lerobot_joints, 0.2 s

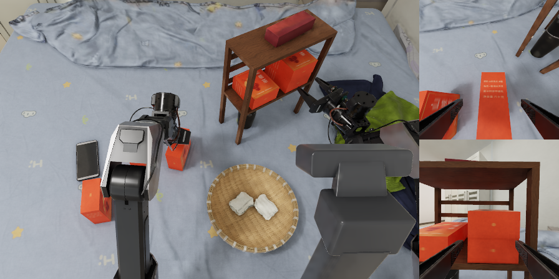R joints 12 124 -75 -67 18 -4, 588 -166 250, 87 49 -1, 49 -87 1, 71. L joints -6 111 -83 15 -1 9, 479 268 138, 46 -12 -88, -25 -97 0, 81. Camera 0 194 876, 53 -4 -85, -4 -100 2
{"right_j1.pos": 12.3, "right_j2.pos": 123.8, "right_j3.pos": -75.1, "right_j4.pos": -66.7, "right_j5.pos": 17.6, "right_j6.pos": -4.3, "right_grip.pos": 75, "left_j1.pos": -6.2, "left_j2.pos": 110.8, "left_j3.pos": -82.8, "left_j4.pos": 15.1, "left_j5.pos": -1.3, "left_j6.pos": 9.1, "left_grip.pos": 86}

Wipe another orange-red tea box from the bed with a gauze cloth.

{"right_j1.pos": 12.1, "right_j2.pos": 120.5, "right_j3.pos": -70.3, "right_j4.pos": -67.6, "right_j5.pos": 17.6, "right_j6.pos": -4.2, "right_grip.pos": 70, "left_j1.pos": -6.2, "left_j2.pos": 110.8, "left_j3.pos": -82.8, "left_j4.pos": 15.1, "left_j5.pos": -1.3, "left_j6.pos": 9.1, "left_grip.pos": 86}
